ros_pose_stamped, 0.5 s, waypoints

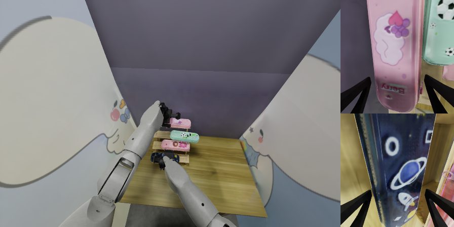R 542 69 85, 49 -9 -86, 86 -10 50, 89. L 755 66 272, 27 -28 -92, -94 13 -32, 89. Base. Camera 156 57 932, 72 0 -69, -1 -100 -1
right_pose: {position: {x: 0.5416, y: 0.0692, z: 0.0849}, orientation: {x: 0.725, y: 0.638, z: 0.161, w: 0.204}}
right_gripper: {position: 0.0891}
left_pose: {position: {x: 0.7546, y: 0.0656, z: 0.2718}, orientation: {x: -0.628, y: 0.752, z: -0.200, w: 0.014}}
left_gripper: {position: 0.0892}
base: {forward: 0.0000, left: 0.0000, turn_left: 0.000}

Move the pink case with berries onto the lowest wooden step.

right_pose: {position: {x: 0.5474, y: 0.0700, z: 0.0754}, orientation: {x: 0.725, y: 0.638, z: 0.162, w: 0.204}}
left_pose: {position: {x: 0.7583, y: 0.0645, z: 0.2600}, orientation: {x: -0.628, y: 0.752, z: -0.200, w: 0.014}}
base: {forward: -0.0002, left: 0.0000, turn_left: 0.000}
